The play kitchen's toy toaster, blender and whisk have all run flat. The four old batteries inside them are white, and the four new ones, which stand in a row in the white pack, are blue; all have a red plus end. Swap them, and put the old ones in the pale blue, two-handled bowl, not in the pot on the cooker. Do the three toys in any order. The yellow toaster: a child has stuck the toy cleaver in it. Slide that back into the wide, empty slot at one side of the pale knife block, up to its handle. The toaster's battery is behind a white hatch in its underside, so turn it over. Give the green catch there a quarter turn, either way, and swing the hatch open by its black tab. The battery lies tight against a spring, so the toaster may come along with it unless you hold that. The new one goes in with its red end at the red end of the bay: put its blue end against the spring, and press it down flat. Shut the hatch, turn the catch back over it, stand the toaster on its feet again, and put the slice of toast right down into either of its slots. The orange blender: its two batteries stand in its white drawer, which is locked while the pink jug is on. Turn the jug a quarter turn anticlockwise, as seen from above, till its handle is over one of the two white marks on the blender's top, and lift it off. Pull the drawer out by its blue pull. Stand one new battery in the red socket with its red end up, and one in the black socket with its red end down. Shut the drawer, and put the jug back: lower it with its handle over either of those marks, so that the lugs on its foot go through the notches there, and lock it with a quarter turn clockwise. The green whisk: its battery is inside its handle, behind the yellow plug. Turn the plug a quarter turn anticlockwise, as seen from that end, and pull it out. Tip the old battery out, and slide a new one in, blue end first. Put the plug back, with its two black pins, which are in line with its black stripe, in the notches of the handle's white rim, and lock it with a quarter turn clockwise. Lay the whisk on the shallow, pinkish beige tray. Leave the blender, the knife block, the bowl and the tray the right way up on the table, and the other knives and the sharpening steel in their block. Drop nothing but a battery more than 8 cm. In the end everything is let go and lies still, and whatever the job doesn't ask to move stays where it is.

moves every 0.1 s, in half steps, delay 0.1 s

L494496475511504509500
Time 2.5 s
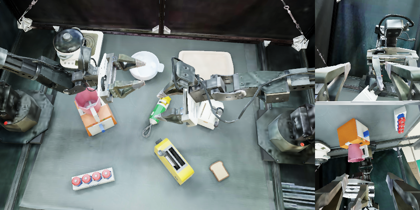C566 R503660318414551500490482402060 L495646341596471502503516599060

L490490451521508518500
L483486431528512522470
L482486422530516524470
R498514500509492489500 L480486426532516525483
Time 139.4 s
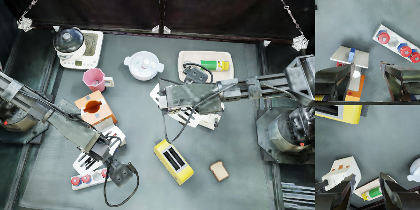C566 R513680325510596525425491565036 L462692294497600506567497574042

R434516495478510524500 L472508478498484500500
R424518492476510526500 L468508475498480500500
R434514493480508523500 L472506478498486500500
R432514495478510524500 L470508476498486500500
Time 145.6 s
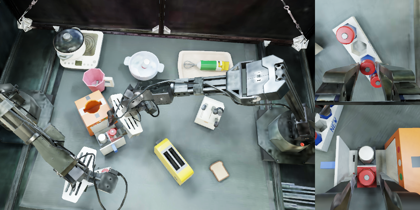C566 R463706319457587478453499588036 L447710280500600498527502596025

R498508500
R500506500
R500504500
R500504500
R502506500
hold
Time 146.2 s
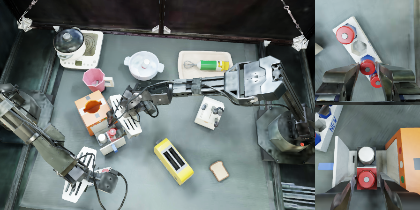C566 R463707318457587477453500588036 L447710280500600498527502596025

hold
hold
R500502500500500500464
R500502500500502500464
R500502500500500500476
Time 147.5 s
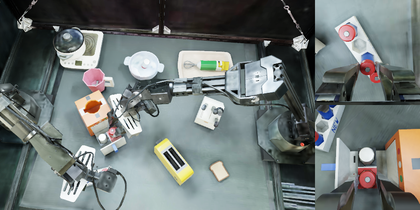C566 R463704318458588477453501588026 L447705280501600498527502596025

R524406524516492501490 L514430499496496496490
R545436542524490496490 L517436507496494496490
R552456550525490494490 L521444510496492496490
R549474566529488492490 L530448526496490496490
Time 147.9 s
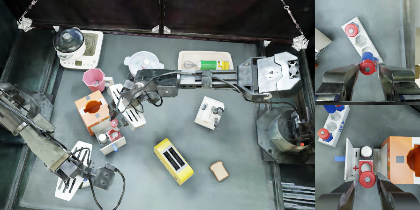C566 R469691322462591484447493585026 L448695281501600497526502597025

R542484581533486492490 L537452541496488496490
R532486575529488494490 L537458543496490496490
R528484578526490496490 L533466541498490496490
R524482584526490496490 L529472540500492498490
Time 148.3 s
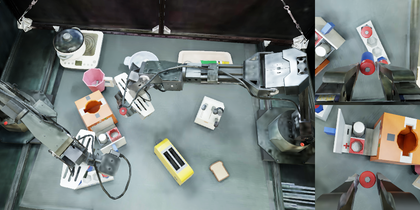C566 R474691333467594496440482578026 L451690288502600497520502598025

R523480592528490498490 L531474544500492498490
R517480569520494500490 L526478532498494498490
R515476569520496500490 L529478534498492496490
R514476577524494500490 L531480538498492496490
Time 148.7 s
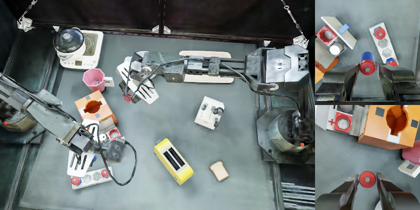C566 R477692344469595505436475572026 L454689294500600498516502599025

R515474587528490498490 L533478547500490496490
R512474573522494500490 L527480536500492496490
R512474575522494500490 L529484536498494496490
R512474579524492500490 L533486541498494496490
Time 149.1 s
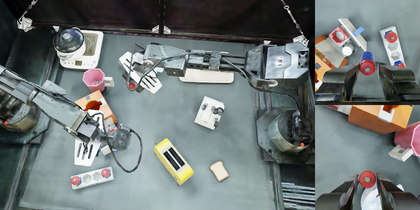C566 R479691356472595516431469565026 L457688301500600499512501599025

R513474589528490500490 L536488551498490496490
R510474573522496502490 L529490538500492496490
R512478575524494500490 L529494540500492496490
R514482581528492496490 L531500546500492496490
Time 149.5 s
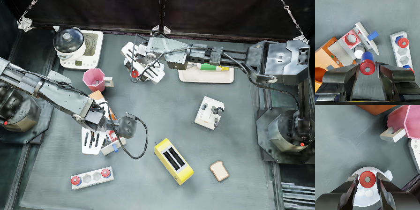C566 R482690368472592527427461557026 L460687308501600499507501600026

R516484585530490496490 L534502555500488496490
R516504583531488494490 L532520551500488498490
R514522573529488492490 L525532540500490498490
R514532553523490492490 L520532528500494498490
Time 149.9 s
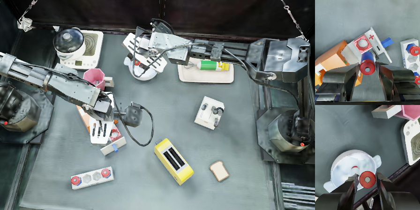C566 R483690380472587540423455544026 L465690316502600500501500600026

R510534529514494495490 L511530519
R509534517506498496490 L505526510
R505532508 L503522508
R505526508 L504518506
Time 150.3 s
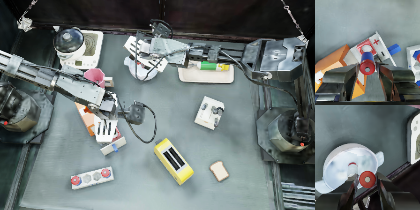C566 R483695383472586543421454540026 L465695317502600500500500600026

R506522506 L504514506
R507520509 L504512506
R506520506 L504512506
R507518509 L504512506
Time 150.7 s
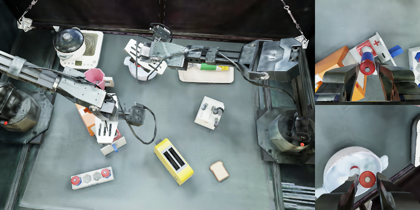C566 R483699383472586543421454540026 L466697317502600500500500600026

R506518506 L504512506
R507512509 L504508506
R507506509 L504504506
R507502509 L504500506
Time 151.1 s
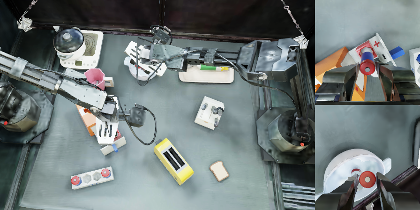C566 R483702383472586543421454540026 L466699317502600500500500600026

R506502506 L501500508
R508502507 L502500506
R507502509 L502500504
R506500506
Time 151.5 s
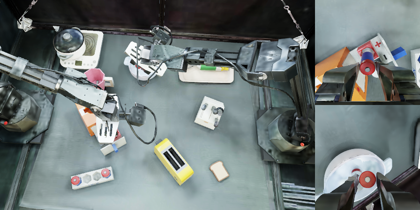C566 R484702383473586544420454540026 L466699318502600500499500600026

R504500504
hold
R502498502
hold
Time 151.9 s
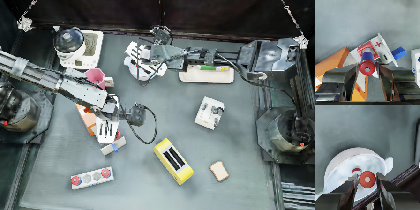C566 R484702384473586544420454540026 L466699318502600500499500600026

R500496502
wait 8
R500498502500500500514 L502504500500498502490
R500498502500500500513 L502510500
R500498500500500500511 L502516500
R498496500 L502512500498496500490
L500506500
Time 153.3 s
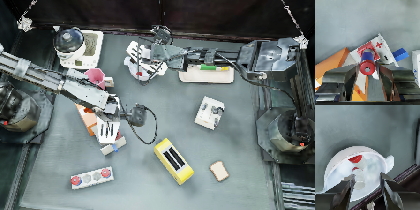C566 R485702384473586544420455540037 L466701318501600500499500600026

L498504502
L498504500
L498504500
R498498498 L498504500
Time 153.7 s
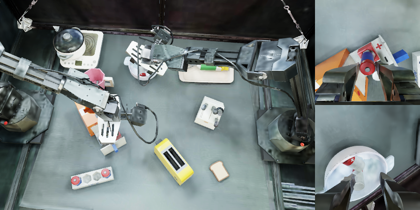C566 R485702384473586544420455540037 L466701318502600499498501600026

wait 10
L500502500
L500506500500502502490
L500512500
L498514500
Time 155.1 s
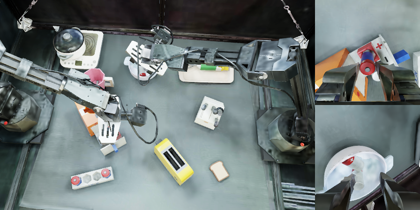C566 R485702384473586544421454540037 L466702318500600499498501600026

L500516500
L498518500
L498516502
L498514502
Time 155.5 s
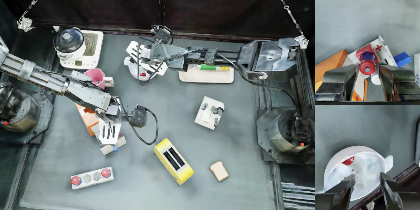C566 R485702384473586544421454540037 L466705318500600499497501600026

L498516500
L498514500
L498514500
L498516502
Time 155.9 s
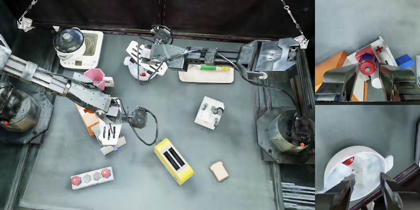C566 R485702384473586544421454540037 L466707318500600499497501600026

L498514502
L498510502
L498504502
hold
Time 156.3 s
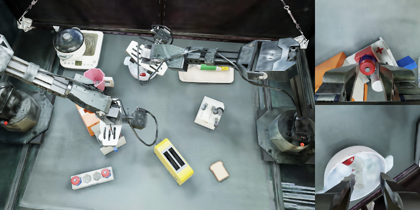C566 R485702384473586544421454540037 L466709318500600499497501600026

hold
hold
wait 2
L500502500502500500514
L500502500502500500509
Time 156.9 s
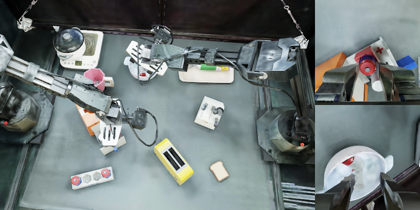C566 R485702384473586544421454540037 L466709318500600499498501600026

L500502500502500500507
hold
R496470502502500502500 L504486498500500498500
R494442502504498504500 L508472497498500496500
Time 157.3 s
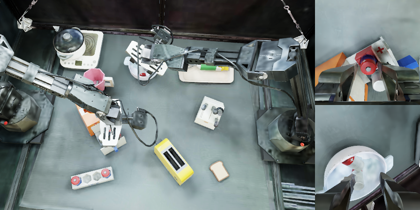C566 R485701384473586544420454540037 L466709319500600500498500600033

R488414503503498508500 L514456495499500492500
R486432503503498508500 L518458495499500490500
R498446476494502506500 L518460495499500492500
R508454450486504503500 L515462493498500494500
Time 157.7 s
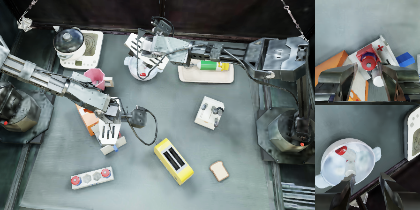C566 R484691384471584545421452539037 L466706319501600500499500600033

R511454441484502501500 L512462495498500494500
R516470427480502500505 L511460491496502494500
R524488420476506498505 L511456485496504494500
R528500424478508496500 L511460483498506494500
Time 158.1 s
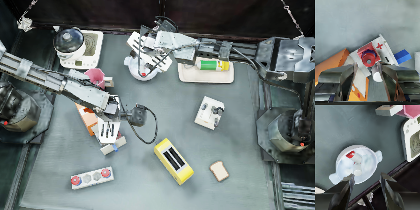C566 R488684373472589536423457547041 L466701319501600500499500600033

R528500424478508498500 L509458483499508492500
R528502420478506498500 L504458478498512494500
R528500418478504498500 L504456478498514494500
R526500416478504498500 L498466480498514496500
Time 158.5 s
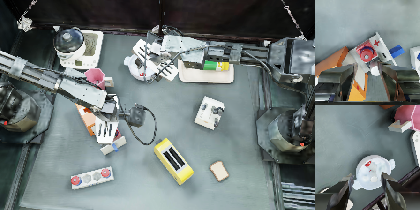C566 R493683361473593526425463555042 L465697317501600500503500600033

R529500414478504498500 L491474483498514496500
R529500412478504500500 L485480483498514498500
R519504439486502499500 L487486487500510498500
R519504441486502499500 L487488487500510500500
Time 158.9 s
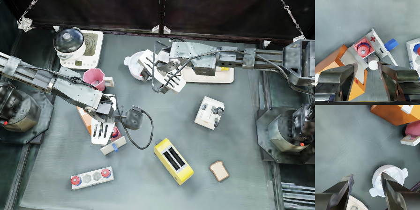C566 R497681348473595516426469559042 L463695316502600500510500600033

R523506432482502499500 L487488485500510500500
R528504418478504500500 L487488485500512500500
R521506439484502499500 L491488485498510498500
R519508439484502499500 L491490487498510498500
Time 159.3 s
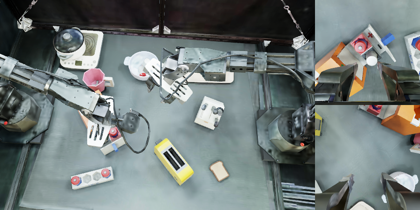C566 R501679337472596507427474563042 L461695315501600501515499599033

R523510432480502498500 L489492487500510500500
R524508416478502500500 L485494485500512500500
R517508437484502499500 L491492487500510500500
R513508437482502499500 L493496489500510500500
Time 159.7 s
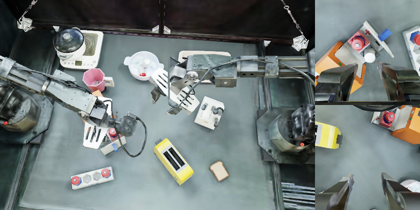C566 R504678328471596499428478566042 L459695314500600501519499598033

R513510429480502500500 L493500491498510500500
R515510413476502500500 L493502491500512498500
R509512436482502499500 L497500490498508498500
R507514436480502498500 L499508492
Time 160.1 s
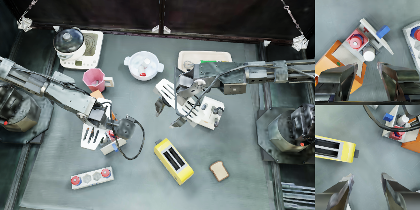C566 R507677315469594488428484568042 L458696313499600502524499597033

R505514428478502500500 L500516494498502500500
R508514416476502502500 L498522496
R505514434482502501500 L500516496
R506516446484502499500 L500514496
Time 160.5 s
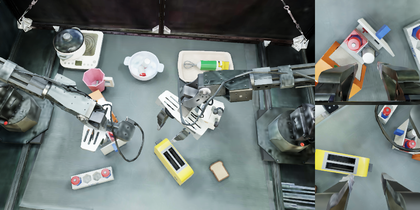C566 R508677304466591478429490570042 L458699313499600502524499597033

R506518452484502497500 L500512496
R503518454484502497500 L500510496
R503518458486502497500 L500508496
R503518464488502497500 L500506496
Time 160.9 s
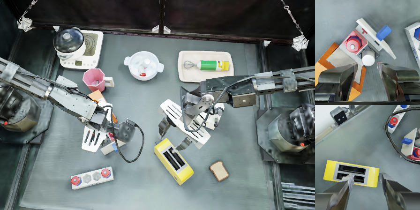C566 R508677298465589473430494571042 L458701313499600502524499597033

R504518470490502497500 L500504496
R504516472492502497500 L500504496
R504516474492502497500 L500504496
R502516476492502497500 L500504496
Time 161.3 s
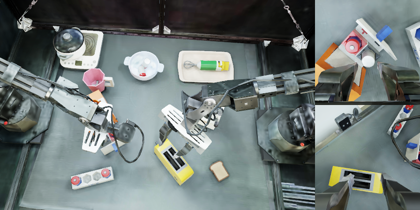C566 R508678294463588469430496571042 L458702313499600501524499597033

R504518476492502495500 L502502496
R503516482494500496500 L500500496
R503516486496500496500
R501516492
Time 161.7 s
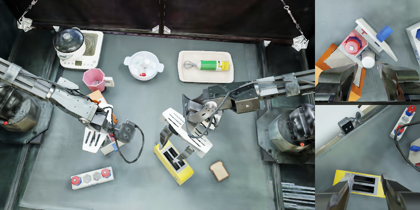C566 R509678292462587467430497572042 L458703313499600502524499597033

R503516492496500494500 L502498496
R503516492496500494500
R502516494
R500516496
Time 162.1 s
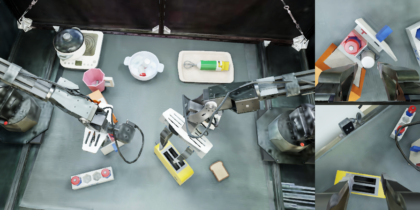C566 R509678292463586466430498572042 L458703313499600501525499597033

R500514496
R500510498
R500504498
hold
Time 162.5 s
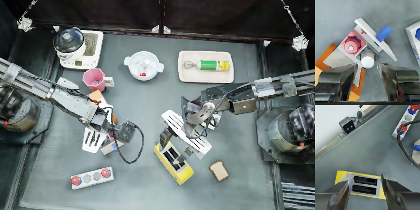C566 R509680291464587466430500572042 L458703313499600501525499597033

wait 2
L500508500
L502514500502498500500
L500520500
L498522502
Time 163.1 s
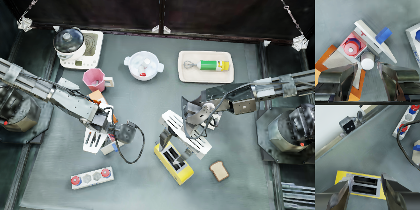C566 R509680291464587466430500572042 L459704313499600501524499597033

L496522502
L492524503
L492524503
L492518503
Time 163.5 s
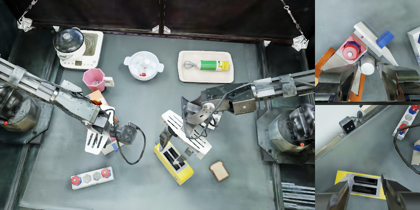C566 R509680291464587466430500572042 L459707313500600501524499597033

L492510503
L492508503
L492508503
L492508503
L492508503
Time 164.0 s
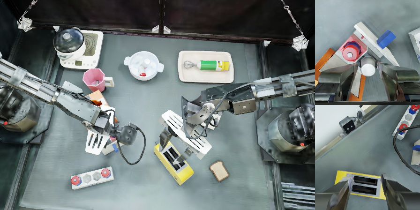C566 R509680291464587466430500572042 L459708313500600501524499597033

L494506502
L496502500
hold
L498502500500498500467
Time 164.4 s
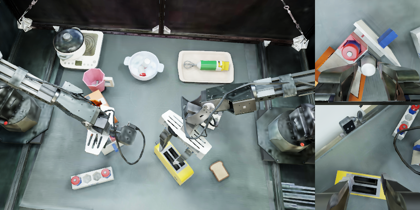C566 R509680291464587466430500572042 L458708313499600502524499597033

L500502500500500498467
L500500500500500498476
L498500500500500500476
L500500500500500500476
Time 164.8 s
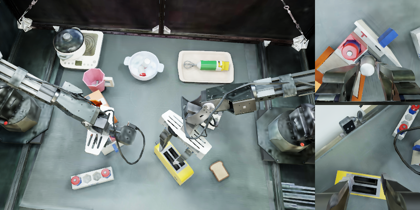C566 R509680291464587466430500572042 L458709313499600501523499597026

hold
L506458498498502496490
L514416497497502492490
L516396495499498490490
L516396497503494488490
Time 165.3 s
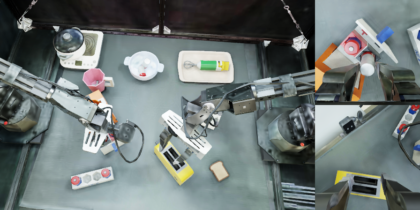C566 R509680291464587466430500572042 L458700313501600501523499597026

L529412512509482485490
L544424523516474479490
L557446544520468477490
L562462555524468480490
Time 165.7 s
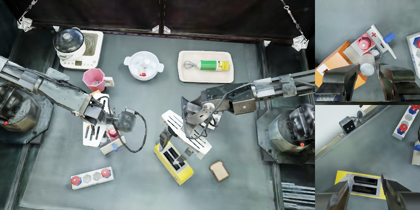C566 R509680291464587466430500572042 L463688317508599510507489599026

L547478542515478485490
L546482550515478485490
L552482560517476483490
L546480552515480485490
